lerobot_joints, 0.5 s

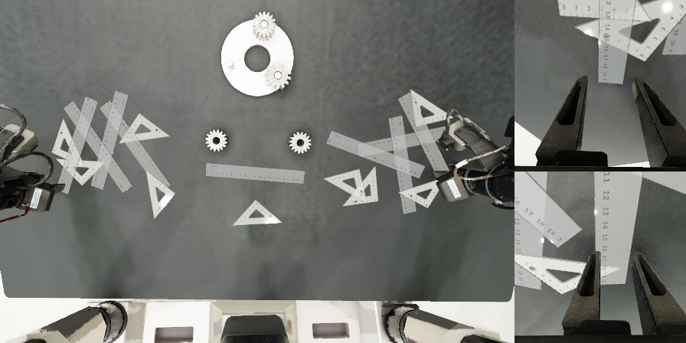R joints -13 90 -64 34 5 -41, 299 -377 19, -3 1 -100, 50 -86 -2, 27. L joints 17 88 -64 40 -11 38, 279 401 53, -1 1 -100, -38 -93 -1, 41. Camera 380 -3 563, -16 1 -99, 1 -100 -1
{"right_j1.pos": -12.8, "right_j2.pos": 90.1, "right_j3.pos": -64.0, "right_j4.pos": 34.4, "right_j5.pos": 5.3, "right_j6.pos": -40.7, "right_grip.pos": 27, "left_j1.pos": 17.4, "left_j2.pos": 88.1, "left_j3.pos": -63.6, "left_j4.pos": 40.0, "left_j5.pos": -11.2, "left_j6.pos": 38.2, "left_grip.pos": 41}

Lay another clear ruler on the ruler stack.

{"right_j1.pos": -14.4, "right_j2.pos": 85.3, "right_j3.pos": -73.4, "right_j4.pos": 47.5, "right_j5.pos": 6.0, "right_j6.pos": -41.8, "right_grip.pos": 14, "left_j1.pos": 17.4, "left_j2.pos": 88.1, "left_j3.pos": -63.6, "left_j4.pos": 40.0, "left_j5.pos": -11.2, "left_j6.pos": 38.2, "left_grip.pos": 41}
